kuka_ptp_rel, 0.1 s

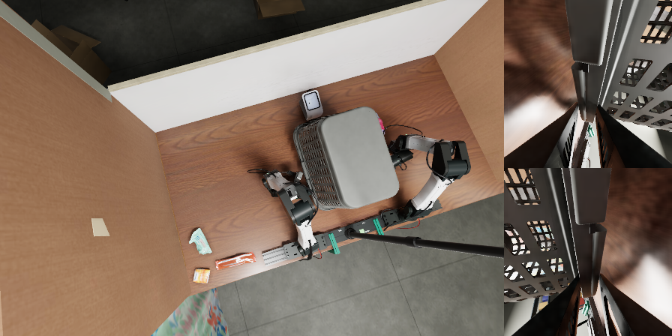R joints -12 122 60 -79 -60 -61, 234 -160 70, -17 93 -33, 17 -30 -94, 23. L joints 12 126 65 -82 57 63, 235 154 63, -27 -91 -32, -17 -28 94, 23. Camera 183 463 1190, 21 -7 -97, -29 -96 0

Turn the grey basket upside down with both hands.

R: PTP_REL {A1 -0.25, A2 0.89, A3 -0.28, A4 -0.47, A5 0.42, A6 0.81}
R: GRIP(0.0)
L: PTP_REL {A1 0.19, A2 1.12, A3 0.05, A4 -0.94, A5 -0.47, A6 -0.74}
L: GRIP(0.0)
